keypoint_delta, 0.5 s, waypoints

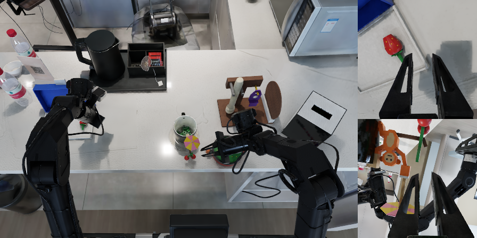R 87 813 316, -84 54 -3, 18 22 -96, 14. L -321 822 455, -9 93 36, 87 25 -43, 20. Camera 918, 0 88 48, 100 0 0

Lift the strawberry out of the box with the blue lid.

R500500500 L419513511540493510520517472
